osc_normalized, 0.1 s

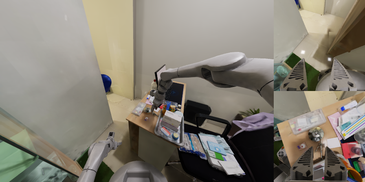R 600 -155 63, 11 9 -99, 62 -78 0, 54. L 416 237 -217, 46 1 -89, 0 -100 -2, 119. Base. Camera 49 24 642, 84 0 -54, 0 -100 1

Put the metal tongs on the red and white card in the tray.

[0.015, -0.005, -0.013, 0.000, 0.005, 0.000, 0.09, 0.000, 0.000, 0.000, 0.000, 0.000, 0.000, -0.98, 0.000, 0.000, 0.000]
